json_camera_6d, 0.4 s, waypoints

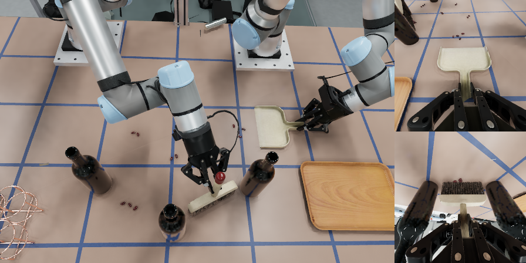R 45 145 672, 30 90 32, 88 -39 26, 20. L 374 -23 929, -60 40 69, -1 -87 50, 27. Camera 801, 4 -49 -87
{"right": {"position": [0.045, 0.145, 0.672], "rotation": [-0.359, -0.204, 0.911, 0.883, -0.391, 0.260], "gripper": 0.020}, "left": {"position": [0.374, -0.023, 0.929], "rotation": [-0.799, -0.295, -0.524, -0.007, -0.867, 0.499], "gripper": 0.027}}

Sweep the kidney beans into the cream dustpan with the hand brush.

{"right": {"position": [0.030, 0.118, 0.687], "rotation": [-0.359, -0.206, 0.910, 0.886, -0.383, 0.263], "gripper": 0.000}, "left": {"position": [0.374, -0.024, 0.929], "rotation": [-0.799, -0.295, -0.524, -0.006, -0.868, 0.497], "gripper": 0.000}}
